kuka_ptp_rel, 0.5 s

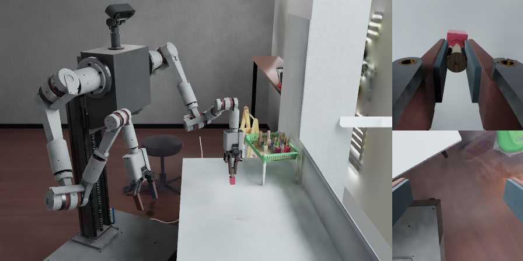R joints 124 -67 -83 -117 28 137 9, 448 -418 246, 24 -1 -97, -4 -100 0, 78. L joints -122 -102 134 -87 -15 117 2, 566 108 165, 1 0 -100, -80 -61 0, 15. Torso joints 601. Base. Camera 1091 -1413 943, -40 85 -34, 91 42 0

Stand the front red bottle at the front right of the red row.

L: PTP_REL {A1 -0.21, A2 -8.48, A3 9.96, A4 15.45, A5 0.15, A6 -11.61, A7 -8.25}
L: GRIP(6.3)
